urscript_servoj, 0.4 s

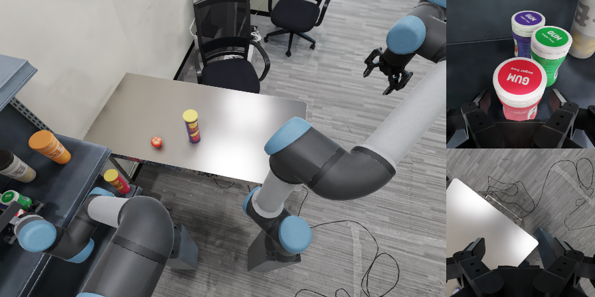R joints -225 -85 65 -70 -90 17, 452 -512 514, 0 0 -100, -88 -47 0, 85. L joints -110 -106 149 -184 -92 2, 26 694 276, 30 73 -61, 93 -38 0, 75. Camera -160 -2 1124, 49 1 -87, 2 -100 0
servoj([-3.9264, -1.4849, 1.1379, -1.2250, -1.5711, 0.2949]) # right
rq_move(0) # right
servoj([-1.9154, -1.8546, 2.5945, -3.2187, -1.6066, 0.0273]) # left
rq_move(31) # left

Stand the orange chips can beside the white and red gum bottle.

servoj([-1.9608, -2.1838, 2.5952, -2.8448, -1.5662, -0.0082]) # left
rq_move(30) # left
